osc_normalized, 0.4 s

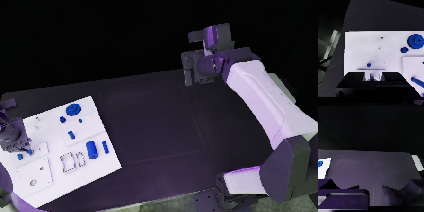R 336 -249 222, 74 1 -67, 0 -100 -1, 73. L 322 368 51, 41 9 -91, 21 -98 -1, 9. Camera -131 8 719, 61 -16 -78, -25 -97 0

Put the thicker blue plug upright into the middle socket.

[0.000, 0.000, 0.000, 0.000, 0.000, 0.000, -0.98, -0.002, 0.001, -0.007, -0.001, 0.004, -0.003, 1.00]
